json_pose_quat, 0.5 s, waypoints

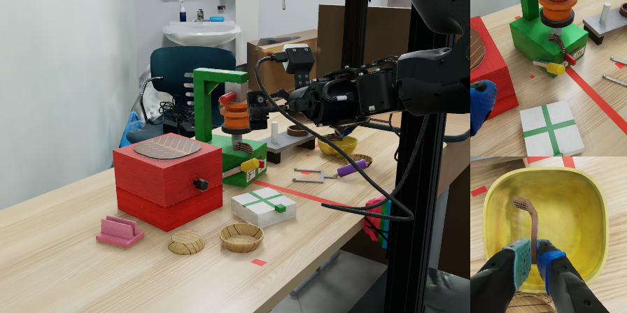R 289 -276 57, 51 -15 -84, -30 -96 -1, 2. L 211 139 224, 78 -55 -31, -58 -82 -1, 95. Camera -266 912 470, 56 -75 -34, -80 -60 -1
{"right": {"position": [0.289, -0.276, 0.057], "rotation": [0.036, 0.949, -0.145, 0.277], "gripper": 0.002}, "left": {"position": [0.211, 0.139, 0.224], "rotation": [0.175, 0.770, -0.247, 0.562], "gripper": 0.095}}

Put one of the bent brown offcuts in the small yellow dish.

{"right": {"position": [0.288, -0.275, 0.037], "rotation": [0.037, 0.951, -0.139, 0.273], "gripper": 0.000}, "left": {"position": [0.171, 0.177, 0.176], "rotation": [0.140, 0.827, -0.236, 0.491]}}
